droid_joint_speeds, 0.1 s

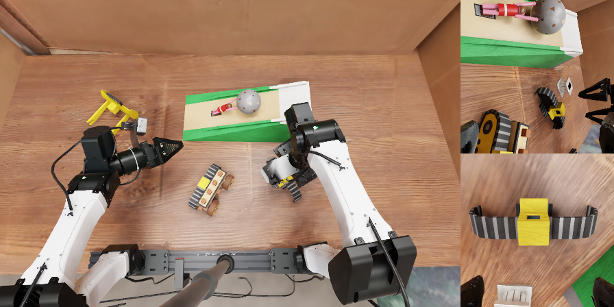R joints 10 85 69 -74 1 -111, 253 -213 138, 4 -3 -100, 86 52 2, 71. L joints 1 70 39 -12 54 -30, 300 121 189, 45 -80 -39, -17 -50 85, 83. Camera 53 -33 850, 33 0 -95, -1 -100 0

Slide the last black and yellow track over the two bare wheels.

[0.00, 0.01, -0.04, 0.02, 0.00, 0.00, 0.18, 0.00, 0.00, 0.00, 0.00, 0.00, 0.00, 0.05]
